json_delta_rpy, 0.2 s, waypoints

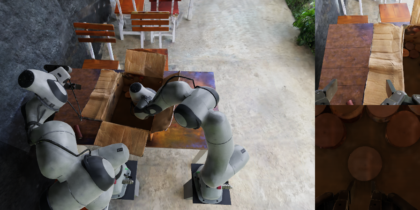R 456 170 24, 14 -2 -99, -16 -99 0, 32. L 379 526 389, 49 -1 -87, -2 -100 0, 87. Camera -188 20 1242, 49 2 -87, 5 -100 0

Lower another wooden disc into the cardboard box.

{"right": {"position": {"x": 10.5, "y": -4.9, "z": 1.6}, "rotation": {"roll": -0.3, "pitch": 0.1, "yaw": 0.0}}, "left": {"position": {"x": 0.1, "y": 0.0, "z": 0.0}}}
